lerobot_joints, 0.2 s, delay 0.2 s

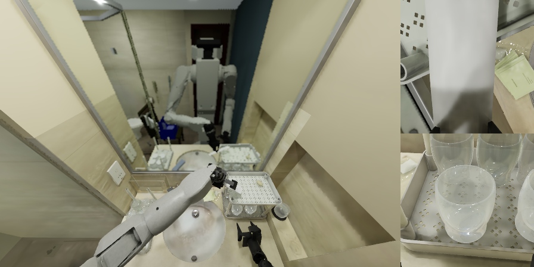R joints 34 -15 11 95 -10 8 -8, 355 -209 111, 91 8 -40, 9 -100 -1, 84. L joints 29 23 -54 -101 -52 23 73, 528 -63 318, 30 -30 -91, -80 44 -41, 30. Torso joints -47. Base. Camera 153 61 983, 79 1 -61, 0 -100 0
{"right_j1.pos": 34.0, "right_j2.pos": -14.5, "right_j3.pos": 10.9, "right_j4.pos": 95.2, "right_j5.pos": -10.4, "right_j6.pos": 7.8, "right_j7.pos": -7.5, "right_grip.pos": 94, "left_j1.pos": 28.6, "left_j2.pos": 22.7, "left_j3.pos": -53.6, "left_j4.pos": -100.5, "left_j5.pos": -51.6, "left_j6.pos": 23.1, "left_j7.pos": 73.3, "left_grip.pos": 33, "t1.pos": -46.9, "forward.pos": 0.0, "left.pos": 0.0, "turn_left.pos": 0.0}

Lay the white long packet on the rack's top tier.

{"right_j1.pos": 34.0, "right_j2.pos": -14.5, "right_j3.pos": 10.9, "right_j4.pos": 95.2, "right_j5.pos": -10.4, "right_j6.pos": 7.8, "right_j7.pos": -7.5, "right_grip.pos": 94, "left_j1.pos": 30.6, "left_j2.pos": 17.9, "left_j3.pos": -55.9, "left_j4.pos": -96.9, "left_j5.pos": -53.6, "left_j6.pos": 25.6, "left_j7.pos": 75.1, "left_grip.pos": 21, "t1.pos": -46.9, "forward.pos": 0.0, "left.pos": 0.0, "turn_left.pos": 0.0}
